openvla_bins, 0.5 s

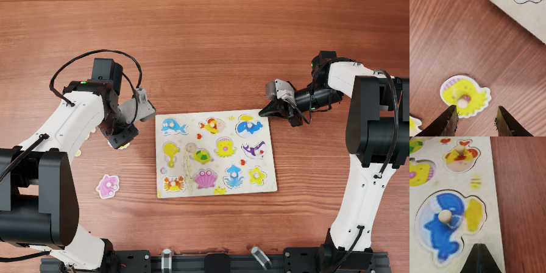R 155 -61 929, -82 26 51, -4 -91 40, 0. L -201 -7 877, 3 27 96, 59 77 -23, 32. Camera 880, -1 -33 -94

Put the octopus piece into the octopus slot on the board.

128 128 128 128 128 128 0 118 130 138 121 127 128 85
